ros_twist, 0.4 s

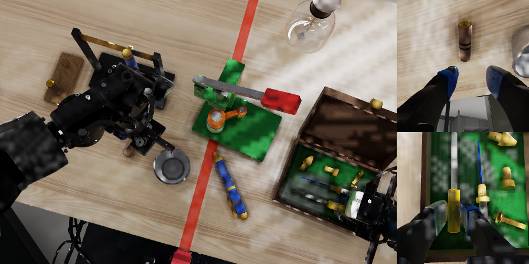R 241 -261 21, 11 61 -79, 99 -11 5, 13. L 252 134 58, -19 5 -98, -30 -95 1, 30. Camera 135 -21 818, 21 6 -98, 27 -96 0

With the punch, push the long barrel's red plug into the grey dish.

right_twist: {linear: {x: 0.000, y: 0.000, z: 0.000}, angular: {x: 0.00, y: 0.00, z: 0.00}}
right_gripper: {position: 0.000}
left_twist: {linear: {x: -0.004, y: 0.001, z: -0.027}, angular: {x: 0.01, y: 0.08, z: -0.02}}
left_gripper: {position: 0.032}
